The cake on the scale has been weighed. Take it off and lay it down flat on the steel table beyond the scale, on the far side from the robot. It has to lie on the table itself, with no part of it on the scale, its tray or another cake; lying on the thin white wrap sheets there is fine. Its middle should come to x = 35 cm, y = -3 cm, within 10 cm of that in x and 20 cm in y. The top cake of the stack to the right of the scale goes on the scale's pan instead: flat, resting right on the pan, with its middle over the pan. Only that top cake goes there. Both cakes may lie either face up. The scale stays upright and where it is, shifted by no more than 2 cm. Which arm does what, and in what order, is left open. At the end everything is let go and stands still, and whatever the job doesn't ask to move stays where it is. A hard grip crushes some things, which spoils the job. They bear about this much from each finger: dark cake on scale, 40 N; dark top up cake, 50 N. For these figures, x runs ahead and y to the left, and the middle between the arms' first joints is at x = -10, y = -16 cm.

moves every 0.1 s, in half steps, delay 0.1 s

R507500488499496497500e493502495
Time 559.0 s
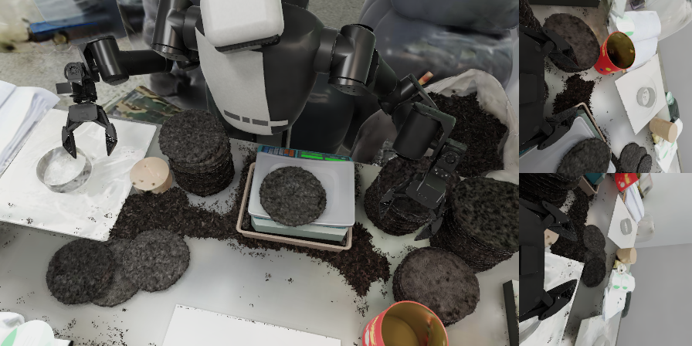C559 R374725396508560420401498489093e435705491 L590727340466584458421499561093e603700438

R530496454499488493500e473508482
R563492414500478485500e444514462
R594486387499466480500e421516444
R618480382503458482500e407510432
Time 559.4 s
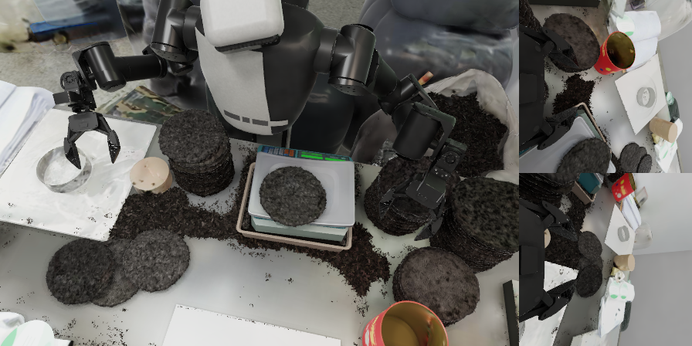C559 R385724381525559423403508475093e426706485 L590727340466584458421499561093e603700438

R629482395511456483500e397502423
R630486419518456488500e395490418
R618494449525458493500e401478421
R596502477527466498500e415470428
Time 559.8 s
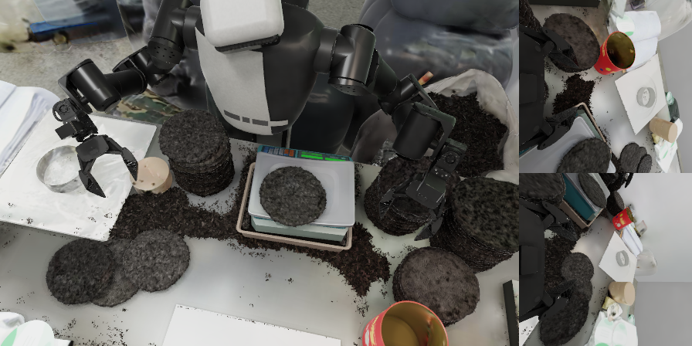C559 R408722367549562439414522453093e409706473 L590727340466584458421499561093e603700438

R569506496525474502500e428468443
R545508506522482505500e448470457
R526506506514490503500e469480475
R510502502504496502500e489492491
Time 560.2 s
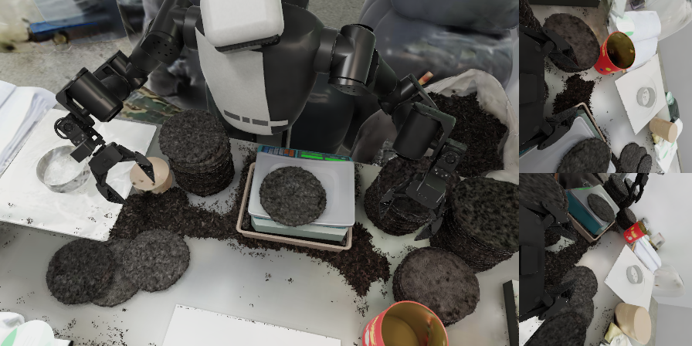C559 R421724366557572460423530444093e396700462 L590727340466584458421499561093e603700438

hold
hold
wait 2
R505502498500498500500e497498497
R522508489501496498500e501502487
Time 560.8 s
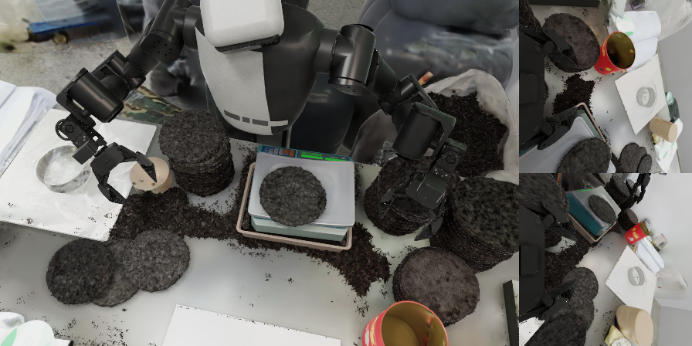C559 R421724366557572460423530444093e395700461 L590727340466584458421499561093e603700438

R544514477500492494500e504508476
R570520466498486488500e510514465
R593524458496482488500e514518456
R613526456497480486500e515518448
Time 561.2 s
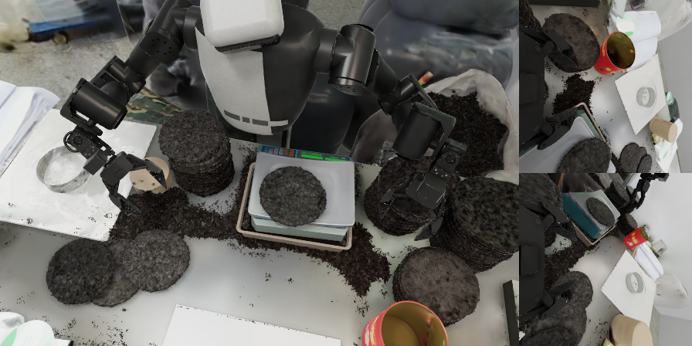C559 R434728359564568464430533437093e396702454 L590727340466584458421499561093e603700438

R636524454497478486500e517516438
R651520458497476486500e518514430
R663514465497474486500e520512424
R670512475499476487500e522506420
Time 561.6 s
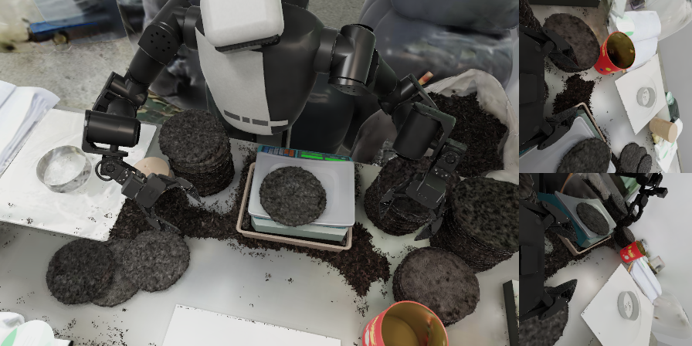C559 R463732351576560474444538426093e400704441 L590727340466584458421499561093e603700438

R671512488500476489500e523502418
R665512503501476492500e523496418
R655516516504476495500e522490420
R637522524504480500500e523486423
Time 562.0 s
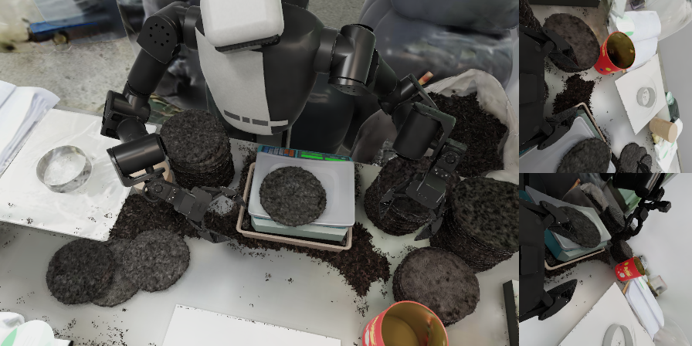C559 R496734350583555486459542419093e404704426 L590727340466584458421499561093e603700438

R620526530505482504500e522482429
R600532536506484507500e520480435
R579534534507488509500e517478442
R556538532506492511500e515480452
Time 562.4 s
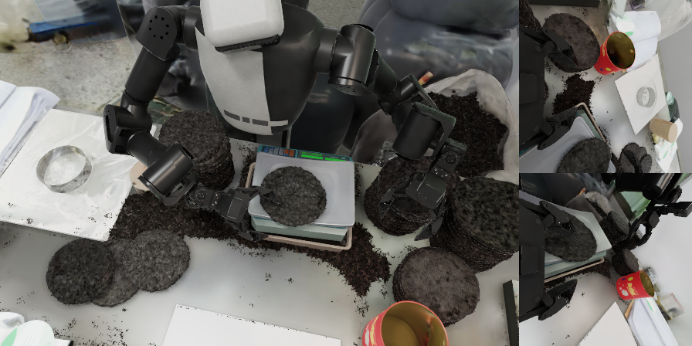C559 R517740356581558497465544417093e408701414 L590727340466584458421499561093e603700438

R539532527504494510500e511482463
R524528521503494510500e509486473
R513518512501496507500e507492483
R507506505e503496493
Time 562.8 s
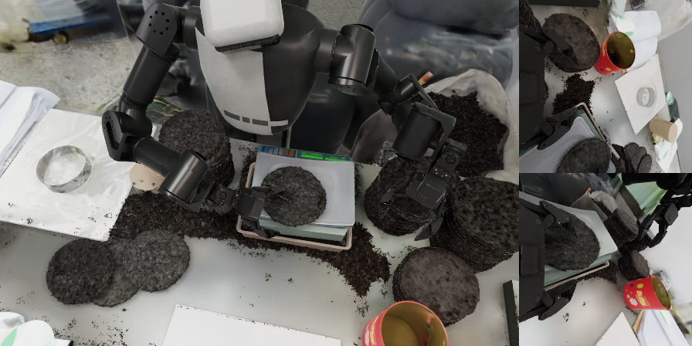C559 R523745360578563500465544417093e410698408 L590727340466584458421499561093e603700438

hold
hold
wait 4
R500504500
R500508500
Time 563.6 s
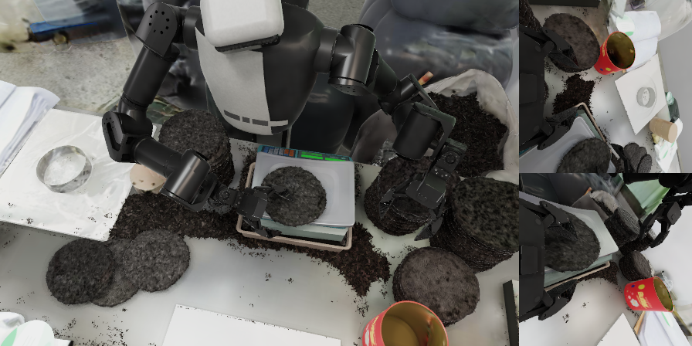C559 R523746360577563501465544417093e410698407 L590727340466584458421499561093e603700438

R500508500
R500508500
R500506500
R500508500
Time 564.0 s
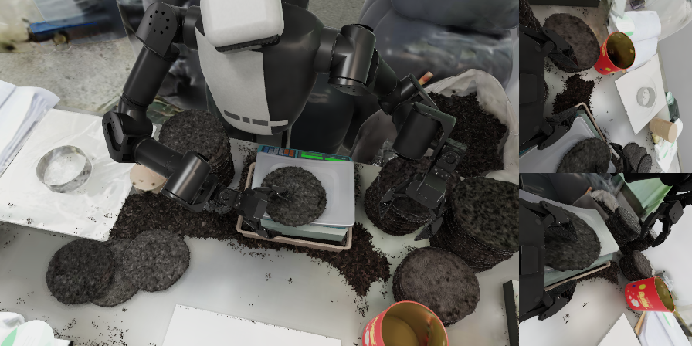C559 R523747360577563501465544417093e410698407 L590727340466584458421499561093e603700438

R500508500
R500510500
R500510500
R499508502
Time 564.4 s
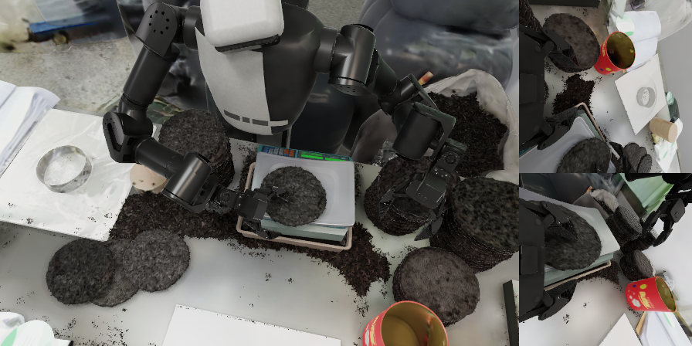C559 R523748360577563501465544417093e410698407 L590727340466584458421499561093e603700438

R501506503
R500508500
R500510500
R500510500
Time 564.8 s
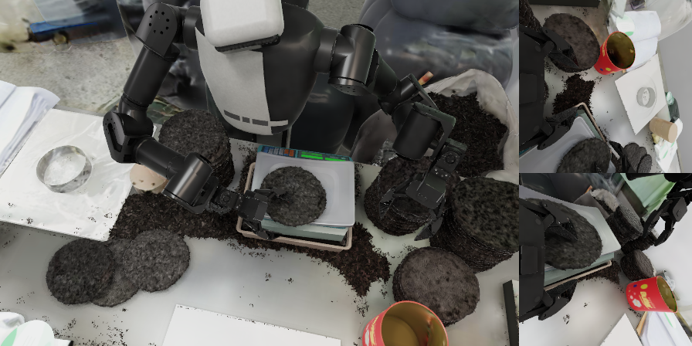C559 R524750360578563501465544417093e411698407 L590727340466584458421499561093e603700438

R499508502
R499510502
R499512502
R500500500
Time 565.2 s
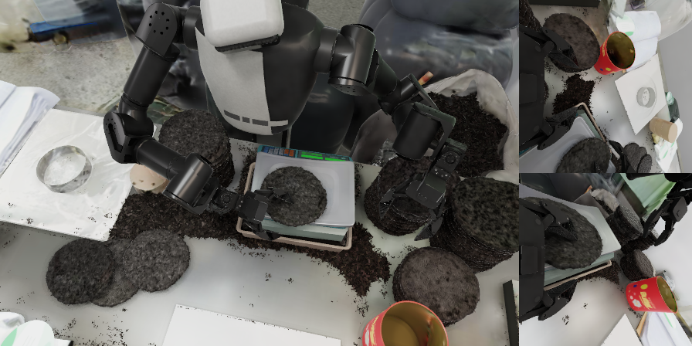C559 R524750360578562501466544417093e411698407 L590727340466584458421499561093e603700438

R500500500
hold
hold
R496504488503500497500
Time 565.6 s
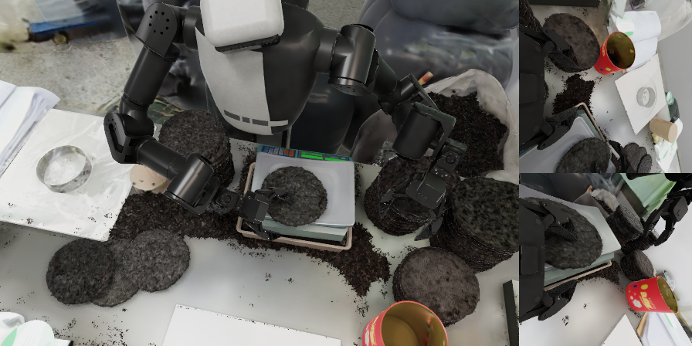C559 R524750360578563501465544417093e411698407 L590727340466584458421499561093e603700438

R496506477506502496500
R493508469506504496500
R492508471506502496500
R492510471505502498500
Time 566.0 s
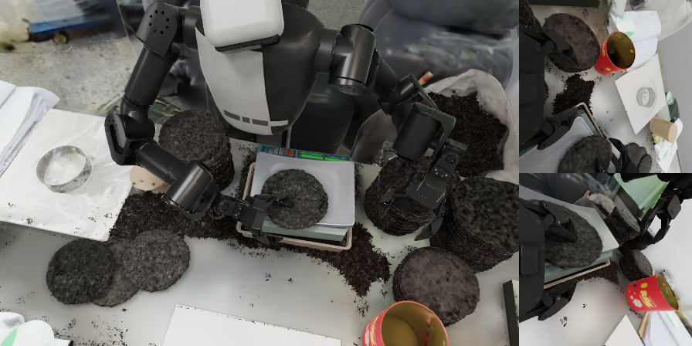C559 R524750357580559504467550420093e412698405 L590727340466584458421499561093e603700438

R494508474504502500500
R495506485
R492496493516504493491
R491486501529506486491
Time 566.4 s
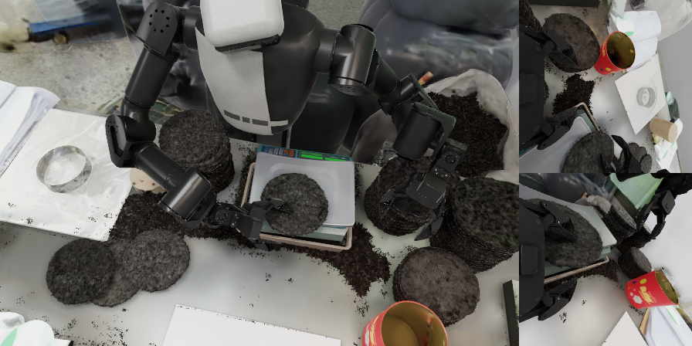C559 R523751354582557507468556423092e414697403 L590727340466584458421499561093e603700438

R490484498535508484484
R493488497534508481488
R493492497534508481484
R492494499535510482488
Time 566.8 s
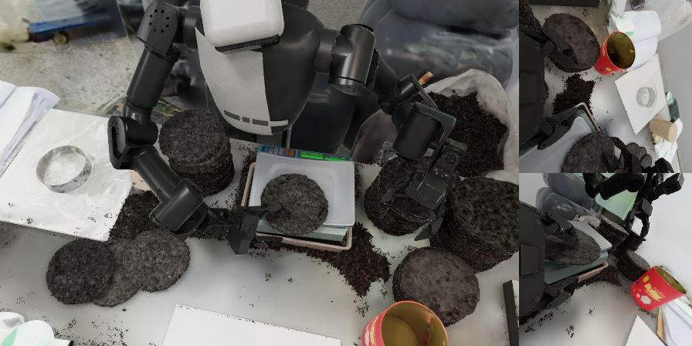C559 R521748355589543516473576442075e416697402 L590727340466584458421499561093e603700438

R494492498535508482484
R494492498535508482488
R496492494535508482484
R494492493535508482488
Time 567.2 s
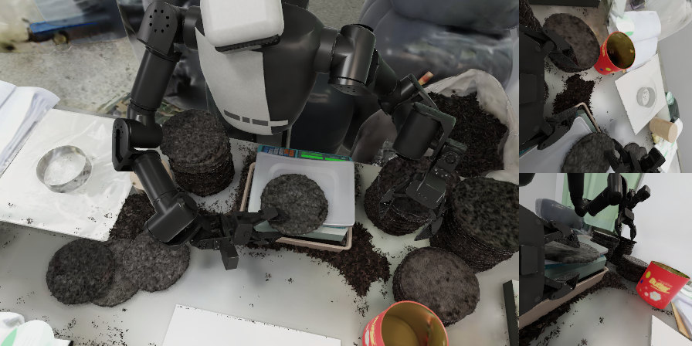C559 R521746355594526520482592465058e419698401 L590727340466584458421499561093e603700438

R494494493535508484484
R494492493535508484488
R495492491534508481484
R493492491534508481488
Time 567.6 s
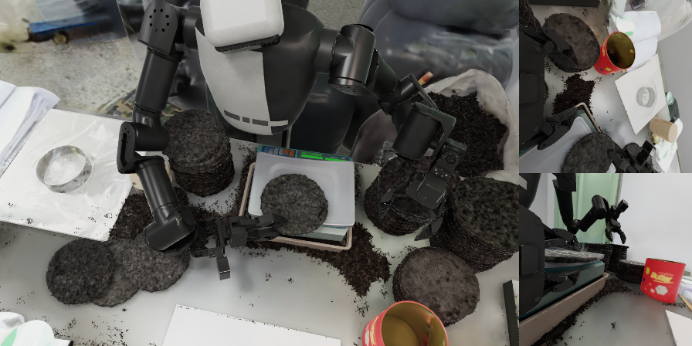C559 R520744354598508519494599490040e424697398 L590727340466584458421499561093e603700438

R496500494521504491492e518488482
R500502496507502499500e502490490
hold
hold
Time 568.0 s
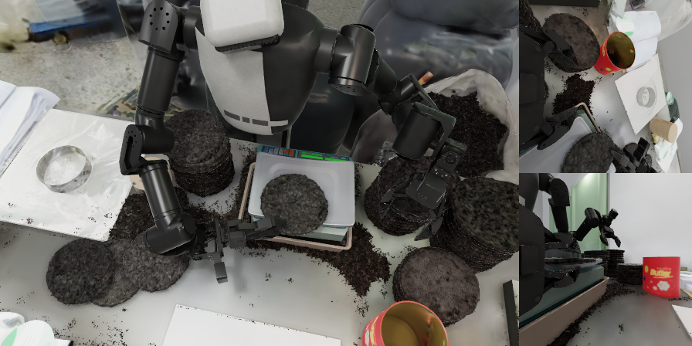C559 R519743353598502518498600500033e428696395 L590727340466584458421499561093e603700438

hold
hold
R496502498497500501475
R494502500497500503475
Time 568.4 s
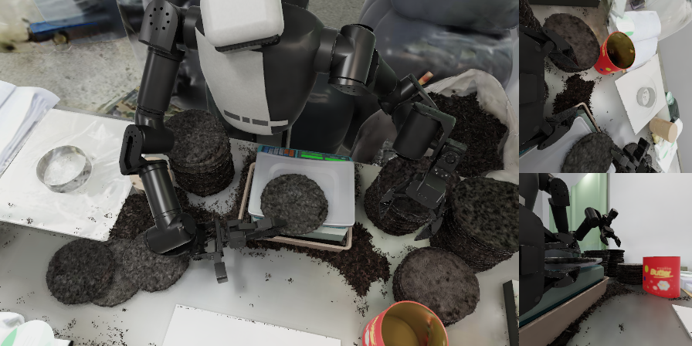C559 R519743353598502518498600500027e427696395 L590727340466584458421499561093e603700438

R493478484498502504481
R493452465500506500494
R492440436499518502500
R489438420498530504500
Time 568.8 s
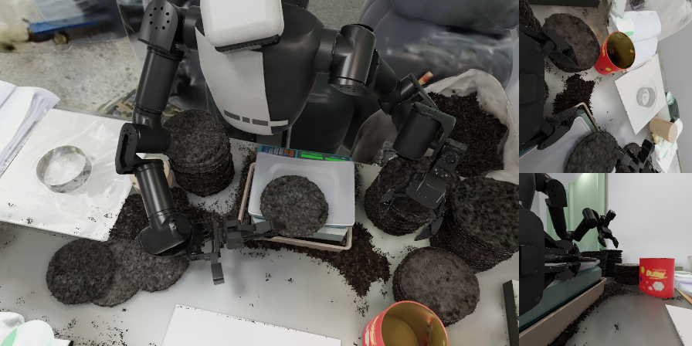C559 R518739349599506515494600499012e425695396 L590727340466584458421499561093e603700438

R485436414499536502500
R485438416499538502490e462520541
R487436415499540502490e466518540
R487444421500536504490
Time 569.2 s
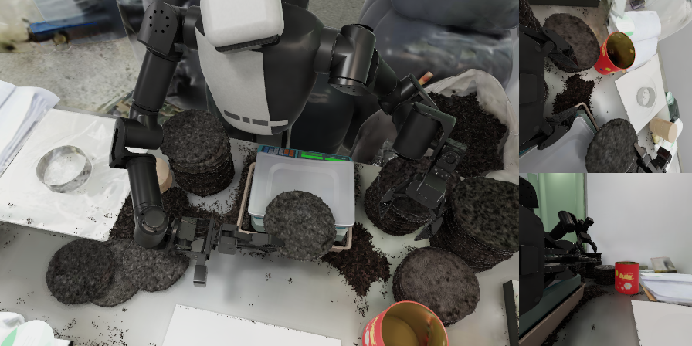C559 R515726328598511484489599501012e418698402 L590727340466584458421499561093e603700438

R495466459500520500490
R499482491499506497490
hold
hold
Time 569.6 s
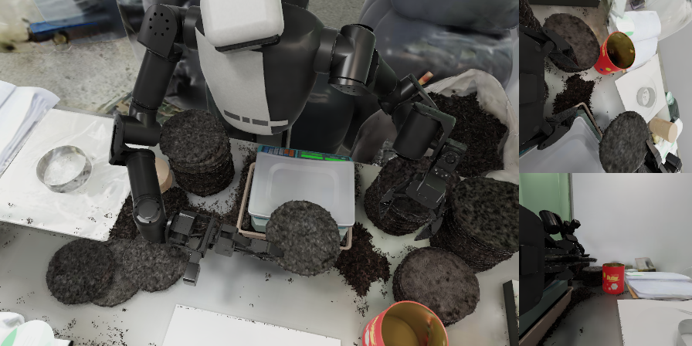C559 R515722323596511476489599502012e416700406 L590727340466584458421499561093e603700438

R499496497
R499496497
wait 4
R498510495500502500490e500500500
R489538480504512500490e494500504
R474580463509522504490e489502511
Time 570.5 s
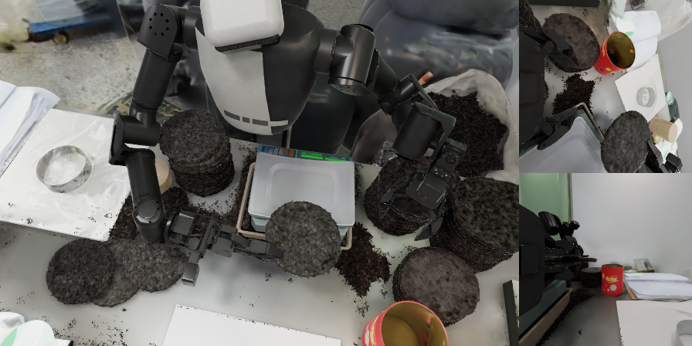C559 R514723320595510472491600503012e415700406 L590727340466584458421499561093e603700438

R454618460511530509490e485504515
R432644459508534512490e481504520
R414656471507536516490e480504522
R402654481502534520490e480504522
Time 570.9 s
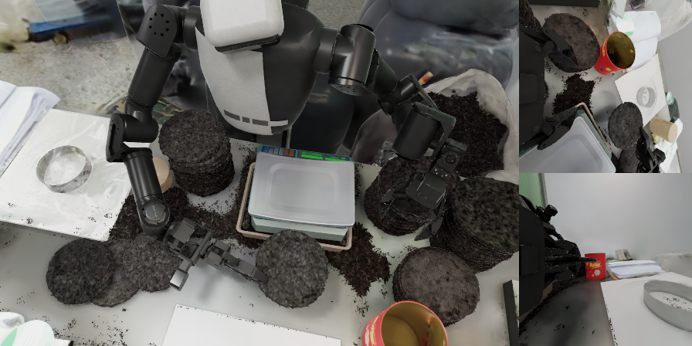C559 R500748309584518449486598511012e412701410 L590727340466584458421499561093e603700438

R402632497499528519490e483502521
R415604506499520519490e486502518
R446564510499510513490e491502511
R482526508500502506490e497500503
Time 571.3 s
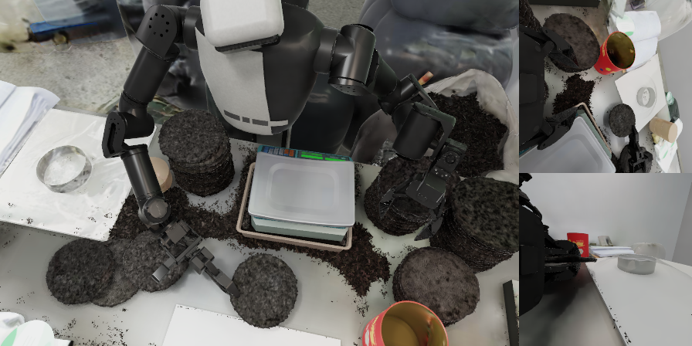C559 R483768308572525436477597512012e409701413 L590727340466584458421499561093e603700438

R498508504
hold
hold
hold
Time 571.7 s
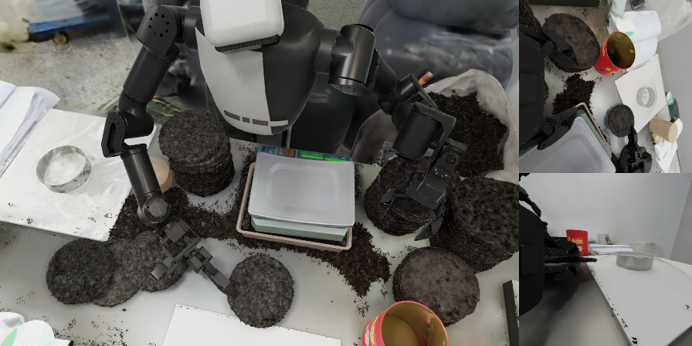C559 R482769309572526436476596512012e410702413 L590727340466584458421499561093e603700438

hold
R500514500
R502526501
R504522502
R506518500511502509522
R506522496525504519522
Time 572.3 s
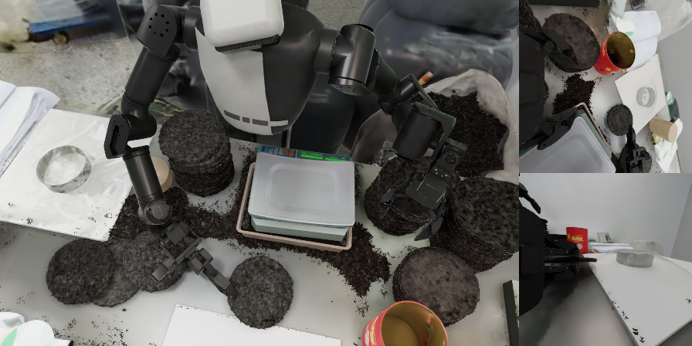C559 R482774309571531436473595516014e411702412 L590727340466584458421499561093e603700438

R509518495528502520539
R507514492528502520529
R495504502520502519523
R489494511515500515512
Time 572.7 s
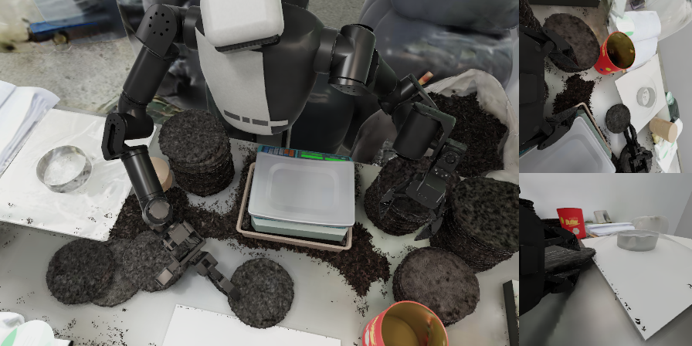C559 R483779309564552443460585533050e409700411 L590727340466584458421499561093e603700438

R483496515513500512506
R480496511510500513507
R481496516512500513506
R484494513510500513500
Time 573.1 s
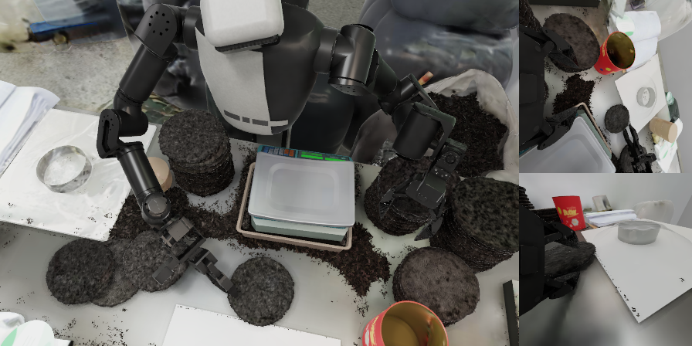C559 R479779312557564449451577542061e405698413 L590727340466584458421499561093e603700438

R481464516504500506500
R476436521
R464426535500498500500
R465426548500492500500
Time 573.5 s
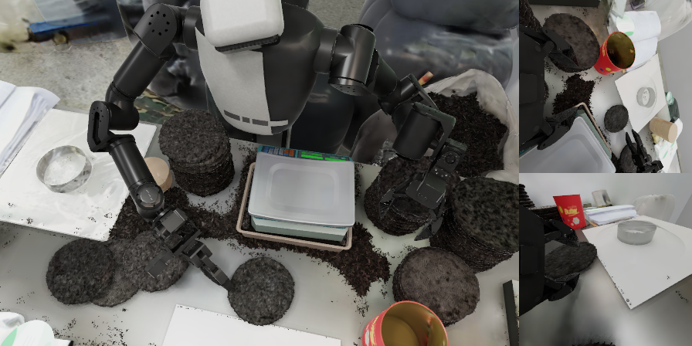C559 R474769317555568452447573544064e396694418 L590727340466584458421499561093e603700438

R460428561502488501506
R455428568502486501506
R452426569499486502509
R450426568499486502506
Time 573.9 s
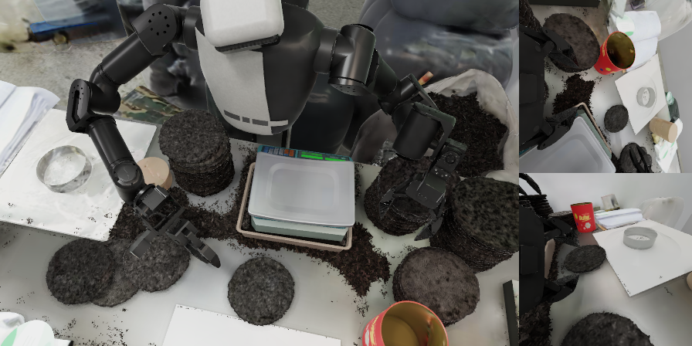C559 R465755331558569458443572539069e384684427 L590727340466584458421499561093e603700438

R452426569501484503508
R451426566501484503506
R452426565501486503508
R451428566501486503505
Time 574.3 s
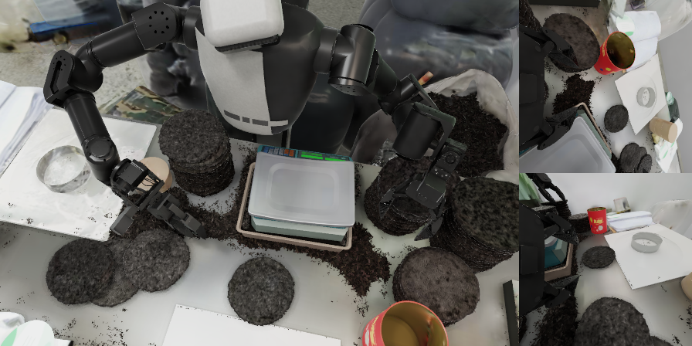C559 R455741346562571466438571534078e375671438 L590727340466584458421499561093e603700438

R450426568499486502507
R449426566499486502505
R451428566500486504508
R452426565498486504506
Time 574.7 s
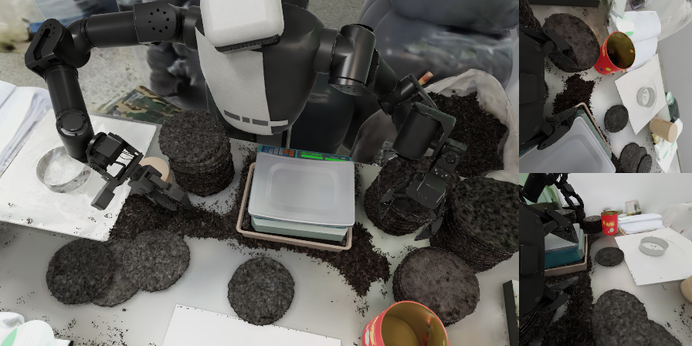C559 R446726362564572474433569527085e370657448 L590727340466584458421499561093e603700438

R451426566499486502508
R450428564501486503505
R469456535499492502500
R486486503
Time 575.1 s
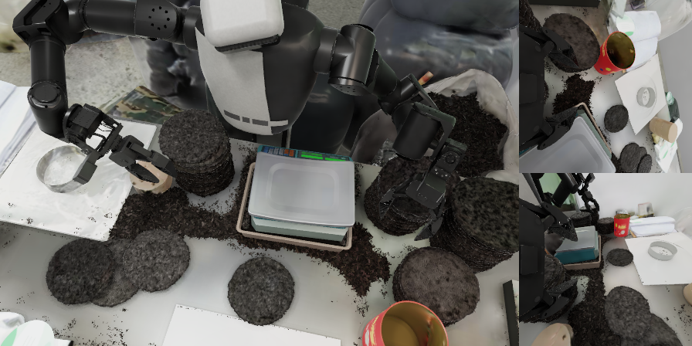C559 R437713374566573480430568521092e369648455 L590727340466584458421499561093e603700438

hold
hold
hold
R497504503e501498503
R489512515498498504500e500490511
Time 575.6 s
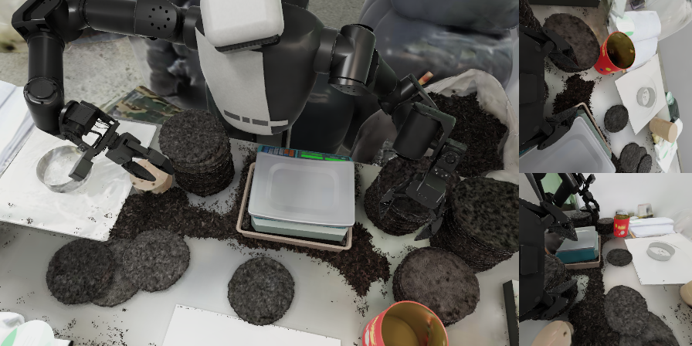C559 R437713373566573480430569521092e370646457 L590727340466584458421499561093e603700438

R482524534499494508500e502482522
R474532552498492510500e504474532
R468538569498490510500e508468544
R463540584499488508500e513468553
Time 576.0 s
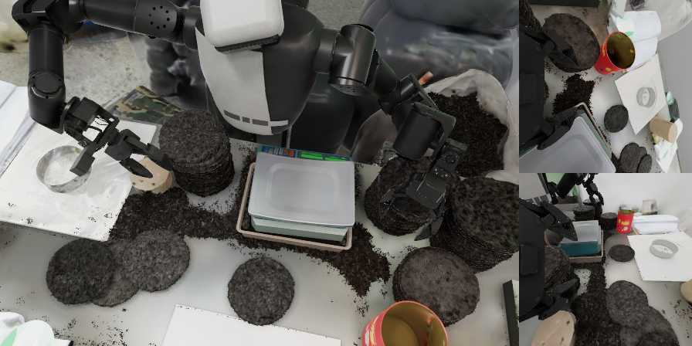C559 R432720383562576481425564515092e371642463 L590727340466584458421499561093e603700438

R463538595501488507500e517470559
R466536605502488505500e521472565
R473530608504490502500e527476567
R481526609504492500500e529482566
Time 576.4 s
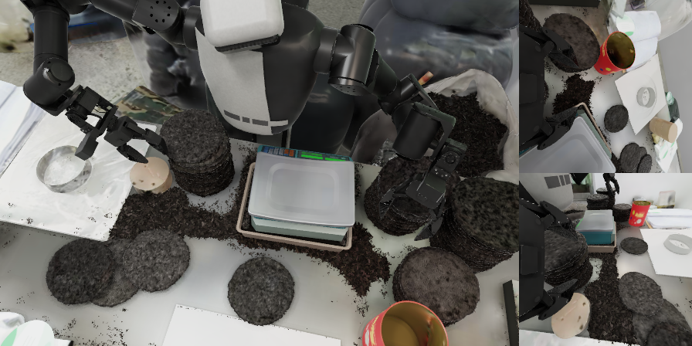C559 R424727404560579487422561509092e375636475 L590727340466584458421499561093e603700438

R491520602505492498500e531488562
R500514591507492494500e528494553
R503510572505494493500e525498545
R504506554e522500537
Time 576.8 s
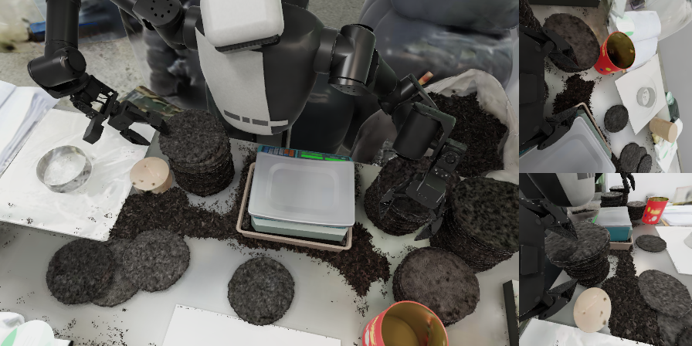C559 R423730421563578493423563507092e379634485 L590727340466584458421499561093e603700438

R506502533502500496500e516500524
R505500513e505500509
hold
hold
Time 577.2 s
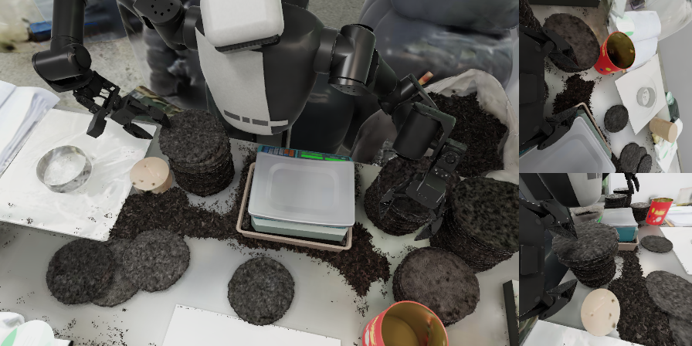C559 R424731426564576494424564507092e382634489 L590727340466584458421499561093e603700438

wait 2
R500504500
R498506499
R496506498
R496506498
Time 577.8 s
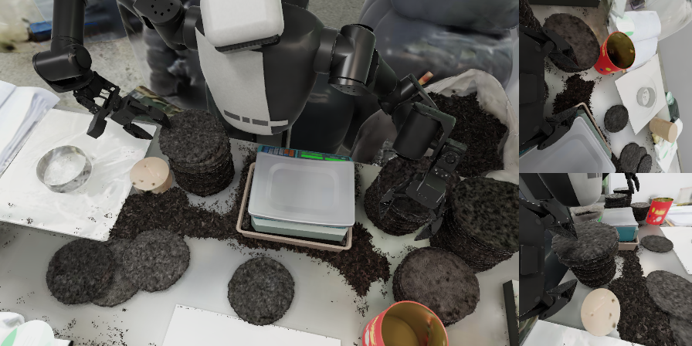C559 R423731426564576494424564507092e382634489 L590727340466584458421499561093e603700438

R497508497
R497508497
R496506498
R498506499
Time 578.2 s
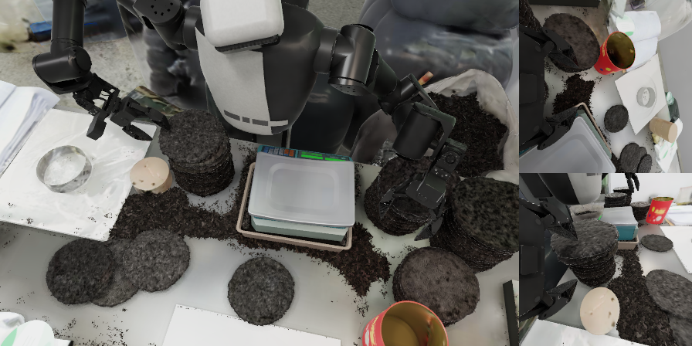C559 R423733426564576494424564507092e381635488 L590727340466584458421499561093e603700438

R498508499
R498508499
R498508499
R499508497
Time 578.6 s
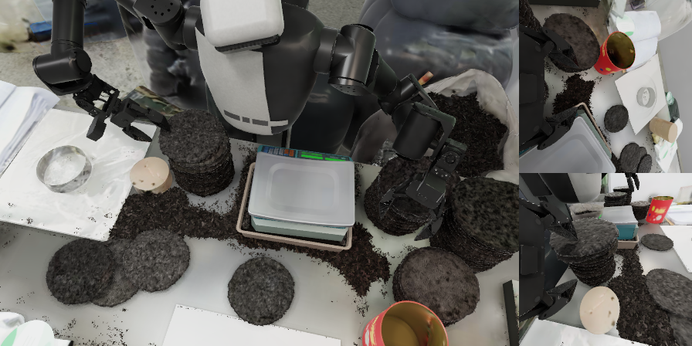C559 R422734426564576494424564507092e381635488 L590727340466584458421499561093e603700438

R498506499
R498508499
R500508500
R500508500
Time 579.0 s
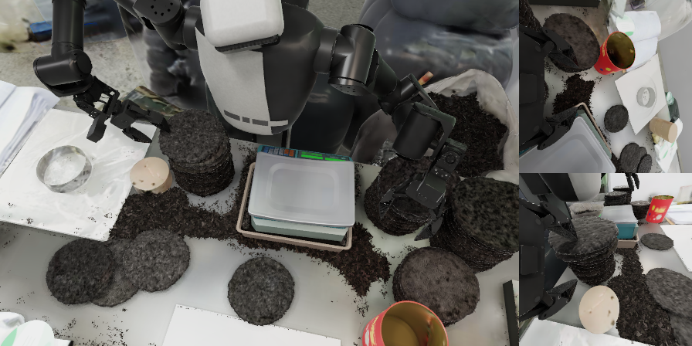C559 R422735426564576494424565507092e381635487 L590727340466584458421499561093e603700438

R500510500
R500510500
R499508502
R500500500
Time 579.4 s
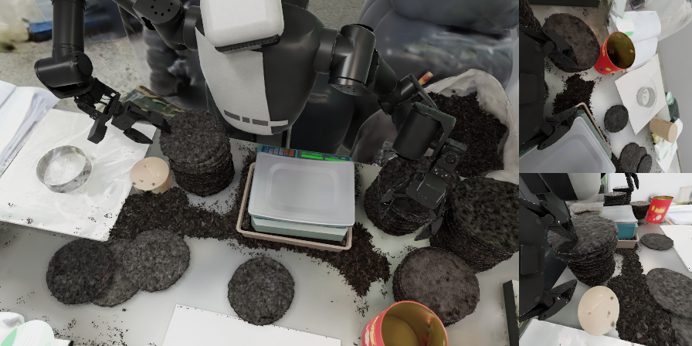C559 R423736425565576494424565507093e380636487 L590727340466584458421499561093e603700438

hold
hold
hold
R487502501
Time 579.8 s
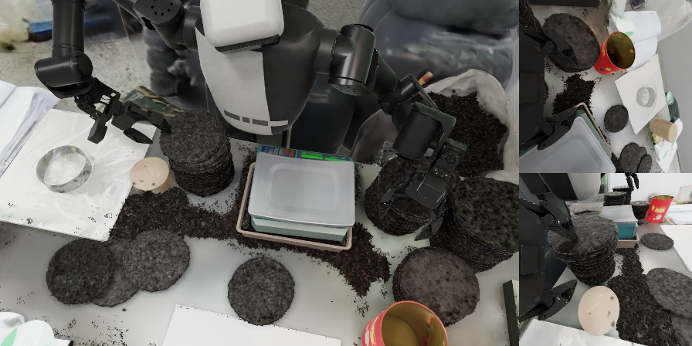C559 R422736425565576494424565507093e380636487 L590727340466584458421499561093e603700438

R476502501
R467502502
R467502502
R470502501
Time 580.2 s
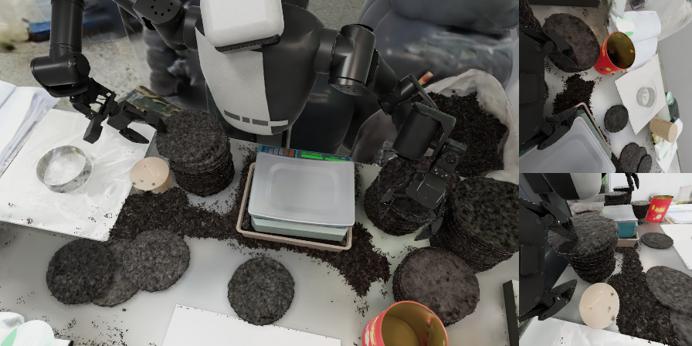C559 R418736426565576494424565507093e380636486 L590727340466584458421499561093e603700438

R470502501
R470502501
R469502502
R471500501
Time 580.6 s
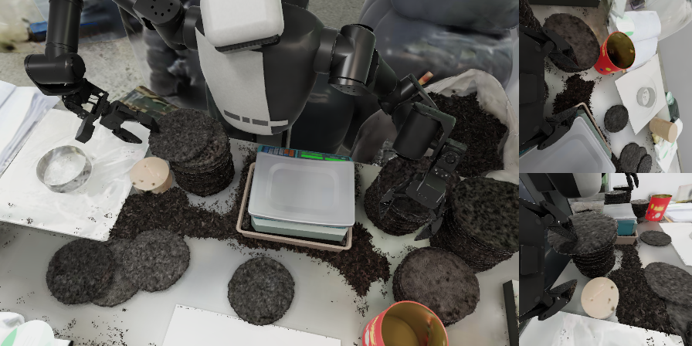C559 R412737426564576494424565507093e380635486 L590727340466584458421499561093e603700438

R474500500
R480500501
R496488500499500482490
R510476497497500466490
